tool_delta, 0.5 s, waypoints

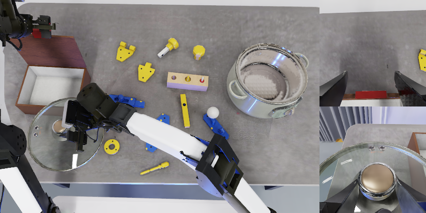R -273 728 259, -84 55 -3, -3 2 100, 45. L -360 625 544, 4 75 66, 100 0 -6, 60. Camera 882, 1 91 41, 100 -1 0

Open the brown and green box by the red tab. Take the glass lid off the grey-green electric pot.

R477447557510506491455 L500500500500500500501
